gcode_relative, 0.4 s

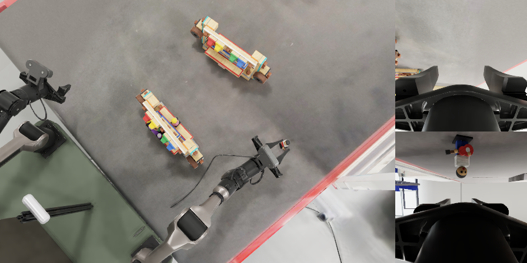R 624 -326 111, 96 -14 -25, 15 99 1, 33. L 193 355 214, 59 17 -79, -27 96 0, 84. Camera 304 -226 1498, 10 10 -99, 74 -68 0

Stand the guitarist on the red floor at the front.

T1 G91 G1 X8.6 Y-0.2 Z-21.0 A0.2 B0.0 C-4.9 S33.6
T2 G91 G1 X0.0 Y0.0 Z0.0 A0.0 B0.0 C0.0 S83.6
